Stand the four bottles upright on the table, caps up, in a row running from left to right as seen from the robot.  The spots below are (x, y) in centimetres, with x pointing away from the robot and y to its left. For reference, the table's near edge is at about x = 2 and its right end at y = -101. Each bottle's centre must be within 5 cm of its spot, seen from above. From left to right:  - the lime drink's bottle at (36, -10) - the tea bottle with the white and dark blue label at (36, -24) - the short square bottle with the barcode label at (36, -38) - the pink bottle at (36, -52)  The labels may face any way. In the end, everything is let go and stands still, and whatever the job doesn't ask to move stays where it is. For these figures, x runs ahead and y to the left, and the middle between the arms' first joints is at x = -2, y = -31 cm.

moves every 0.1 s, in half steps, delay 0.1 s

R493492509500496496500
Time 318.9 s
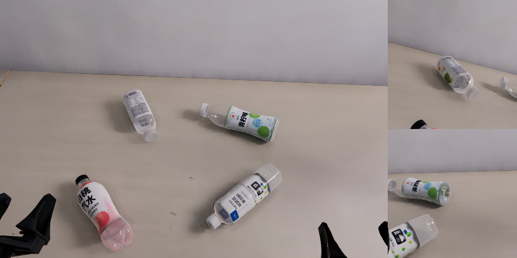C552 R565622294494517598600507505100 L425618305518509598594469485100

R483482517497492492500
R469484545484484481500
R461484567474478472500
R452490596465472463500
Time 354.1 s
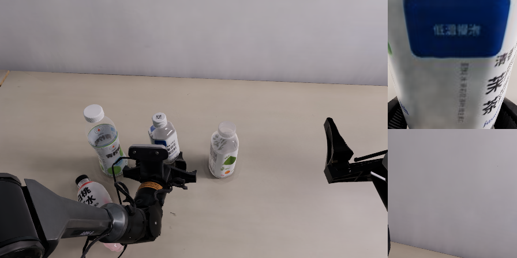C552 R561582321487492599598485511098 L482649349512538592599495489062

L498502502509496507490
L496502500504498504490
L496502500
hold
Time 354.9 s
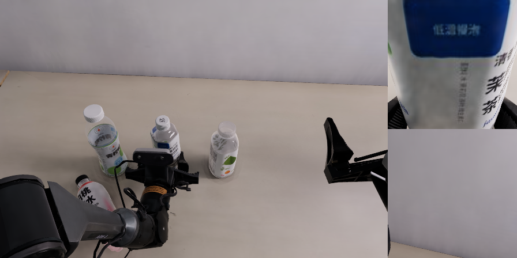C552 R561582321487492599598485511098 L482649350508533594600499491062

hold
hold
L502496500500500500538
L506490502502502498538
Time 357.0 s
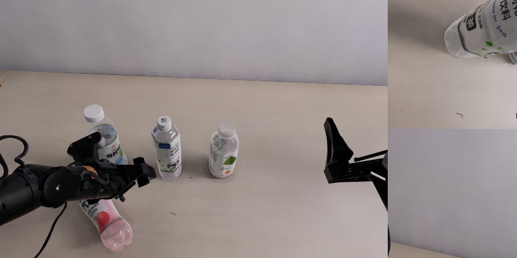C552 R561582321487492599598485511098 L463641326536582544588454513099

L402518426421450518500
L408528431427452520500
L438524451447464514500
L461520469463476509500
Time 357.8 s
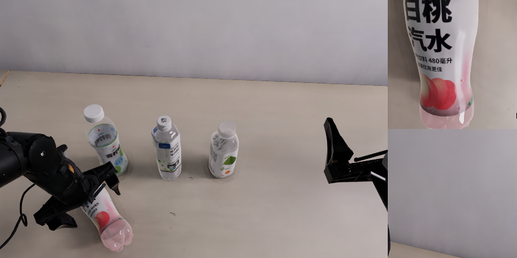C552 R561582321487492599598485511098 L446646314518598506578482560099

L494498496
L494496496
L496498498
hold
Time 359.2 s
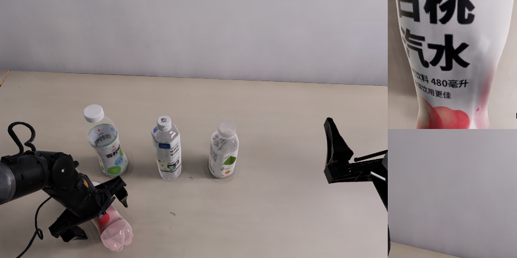C552 R561582321487492599598485511099 L448660312517599503577485563099

L504518504502502502460
L500506502500500502460
L500502502502500500460
L502500502502500500460
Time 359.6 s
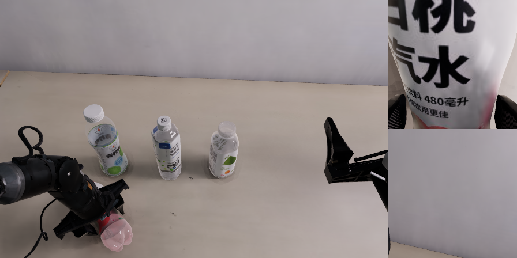C552 R561582321487492599598485511099 L449663313516599503577486562060

L502500502502500500460
L502500502502500500460
L502500502502502500460
L515482493507508493490
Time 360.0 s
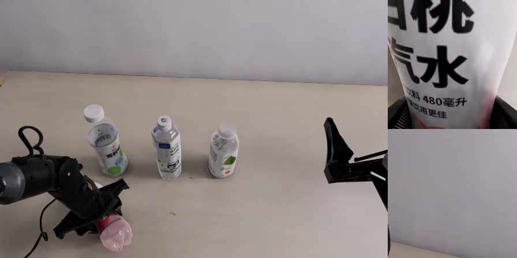C552 R561582321487492599598485511099 L449663313516599503577486563054

L531464483513512487490
L566436469532526475490
L595416458549534464490
L627418458561544457490
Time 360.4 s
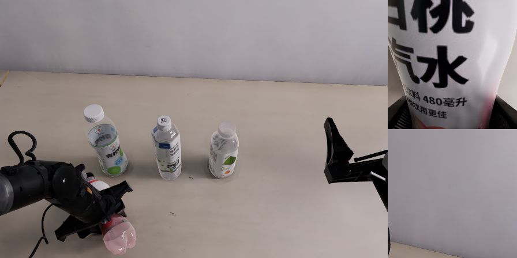C552 R561582321487492599598485511099 L455657309524597510580475554054

L646426464567550456490
L657440485573550464490
L661446503578546472490
L661450529583534483490
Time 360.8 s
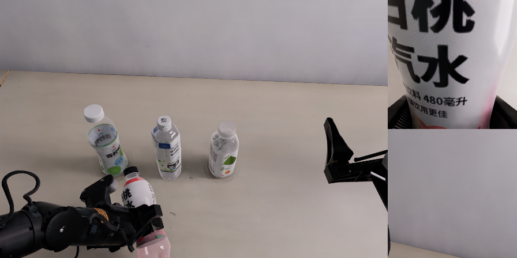C552 R561582321487492599598485511099 L478647303550581530582444515054

L662456547584526491490
L662454567584516499490
L659452577585508505490
L650456590583498511490
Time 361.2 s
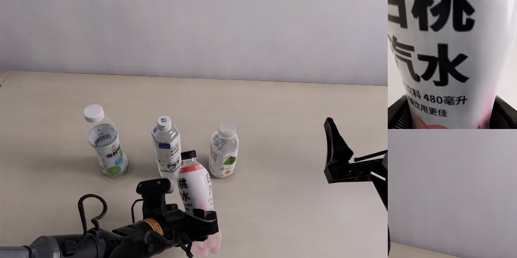C552 R561582321487492599598485511099 L506642309560561552579444475054

L640462599584490515490
L629472610580482520490
L622482617578476522490
L606504618572470524490
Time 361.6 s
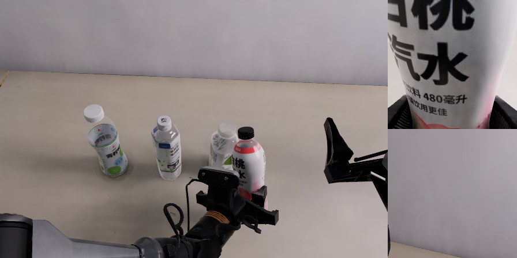C552 R561582321487492599598485511099 L531639325554538575584466457054

L591522613566466527490
L565538589554470524490
L545544565542474521490
L527534540527482514490
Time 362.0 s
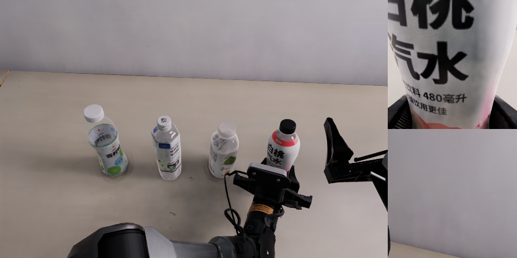C552 R561582321487492599598485511099 L548647341539516591592492461054

L520520522519490507490
L509502511510494503490
L502498506506496502490
L498498502
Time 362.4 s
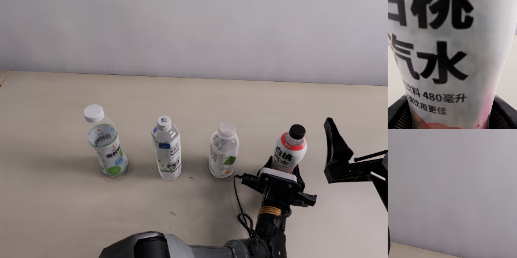C552 R561582321487492599598485511099 L553651345535508593594500465054

L496498500
L494498500
L494498500
L496498500
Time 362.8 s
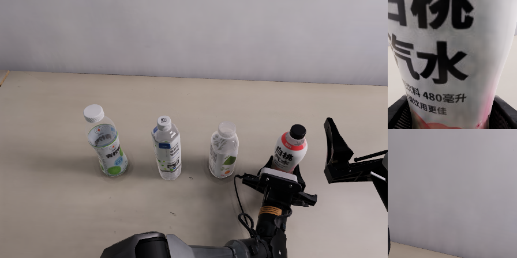C552 R561582321487492599598485511099 L553651345534508594594500465054

L496498500
hold
hold
hold
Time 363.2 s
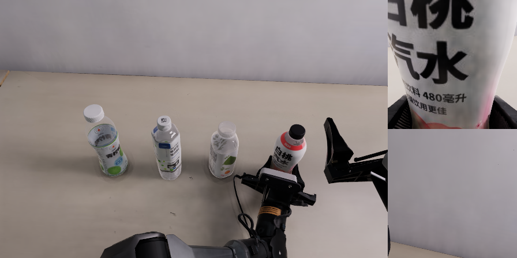C552 R561582321487492599598485511099 L552651345534507594594500466054

hold
L504494498500502498540
L506488498502502498540
L506490498502502498540
L506490498502502498520
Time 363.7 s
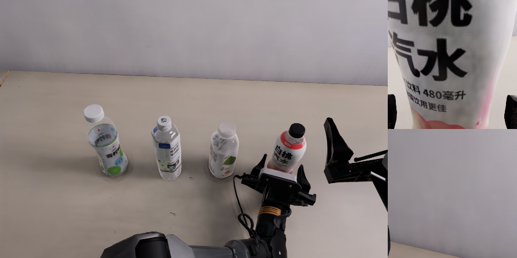C552 R561582321487492599598485511099 L552651345533507594594500466088

L504490498502502498505
L504490500
L499488490502500496500
L493486483500498494500
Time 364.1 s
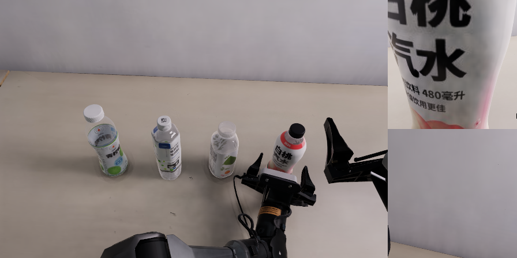C552 R561582321487492599598485511099 L552651345533507594594501466099

L485486465498498496500
L482482449496498496500
L472480422494500496500
L462478403492500497500
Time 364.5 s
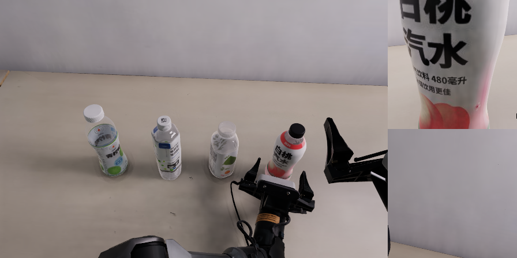C552 R561582321487492599598485511099 L549650339533508594594501467099

L458480399492500497500
L460480405492500497500
L472484430494502498500
L484488451496506500500
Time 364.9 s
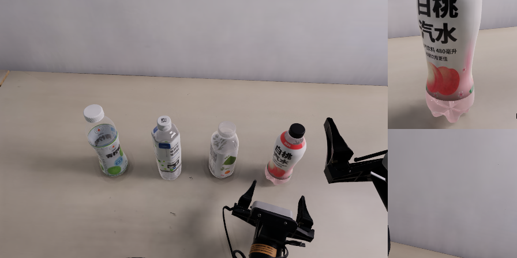C552 R561582321487492599598485511099 L544648322534511593594501465099

L490492479
L494494495
L498494500
L500494500
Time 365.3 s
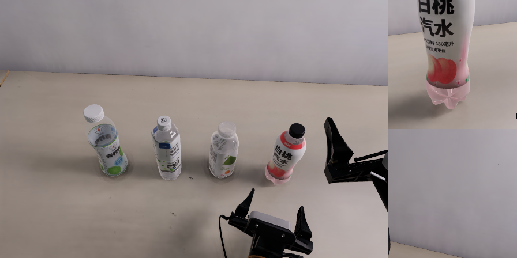C552 R561582321487492599598485511099 L543647318536513592593502464099

L500492500
L500492500
L498494500
hold
hold
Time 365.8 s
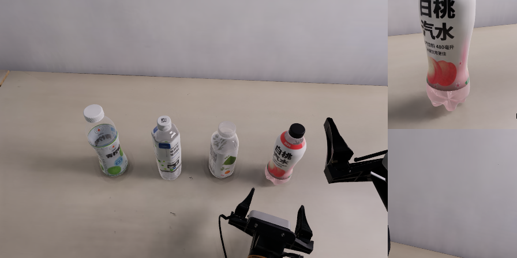C552 R561582321487492599598485511099 L543646318536513592593501464099

hold
hold
hold
hold
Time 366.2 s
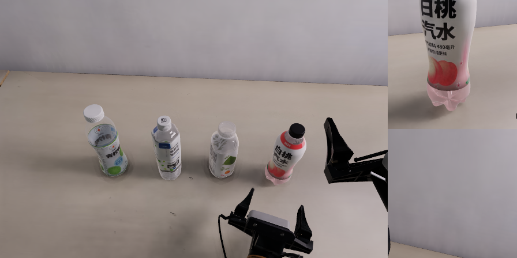C552 R561582321487492599598485511099 L542646318536513592593500464099

hold
hold
hold
hold
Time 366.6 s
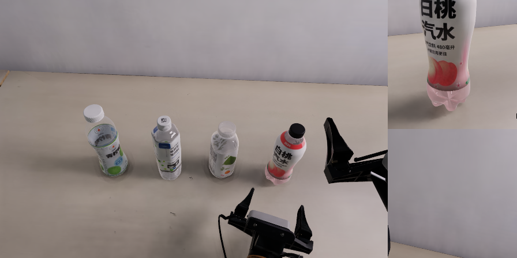C552 R561582321487492599598485511099 L542646318536513592593500464099

hold
hold
hold
hold
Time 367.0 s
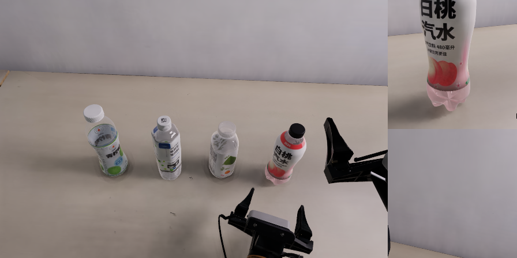C552 R561582321487492599598485511099 L542646318536513592593500464099

done
